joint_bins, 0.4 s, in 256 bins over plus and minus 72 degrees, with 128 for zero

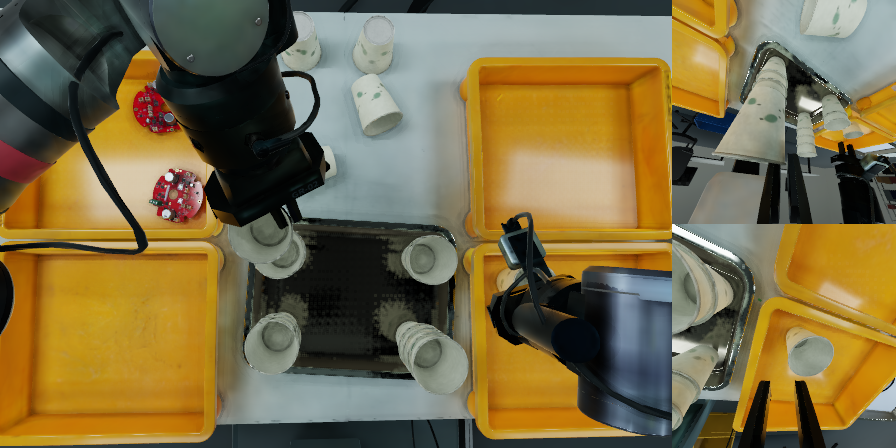R joints -88 -81 101 -134 -60 66 -23, 216 -277 133, -1 -16 -99, 30 -94 15, 22. L joints -92 39 -57 -69 105 102 8, 334 49 251, -50 -19 -85, 47 -88 -7, 4. Camera 293 8 691, 7 -3 -100, -1 -100 3

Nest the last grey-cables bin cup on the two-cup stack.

143 130 128 139 145 116 131 130 132 126 122 131 136 125 127 6
